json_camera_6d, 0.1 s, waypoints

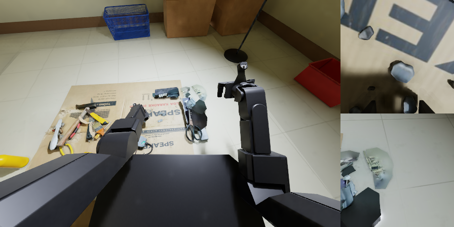R 290 -135 528, 8 -43 90, 99 -7 -12, 99. L -204 56 804, -3 46 89, 86 -44 26, 35. Base. Camera 743, 0 -50 -86
{"right": {"position": [0.290, -0.135, 0.528], "rotation": [-0.112, -0.900, -0.422, 0.990, -0.065, -0.122], "gripper": 0.099}, "left": {"position": [-0.204, 0.056, 0.804], "rotation": [-0.512, -0.768, 0.385, 0.859, -0.441, 0.261], "gripper": 0.035}, "base": [0.000, 0.000, 0.000]}

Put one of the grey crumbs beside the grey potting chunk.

{"right": {"position": [0.290, -0.135, 0.528], "rotation": [-0.113, -0.898, -0.425, 0.990, -0.066, -0.123], "gripper": 0.099}, "left": {"position": [-0.203, 0.056, 0.806], "rotation": [-0.512, -0.765, 0.391, 0.859, -0.441, 0.261], "gripper": 0.027}, "base": [0.000, 0.000, 0.000]}
